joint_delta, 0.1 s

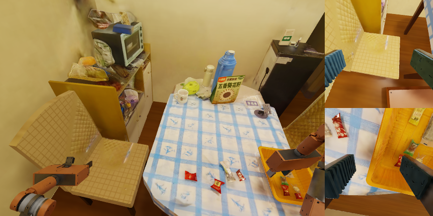R joints 119 -74 -65 -99 2 131 -35, 373 -502 125, 1 1 -100, 12 -99 -1, 60. L joints -68 -85 109 -138 17 71 -17, 409 380 127, 73 -1 -68, -1 -100 0, 88. Torso joints 196. Base. Camera 60 2 791, 74 0 -67, 0 -100 0

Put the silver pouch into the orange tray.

R500497493506495492511501 B500500500
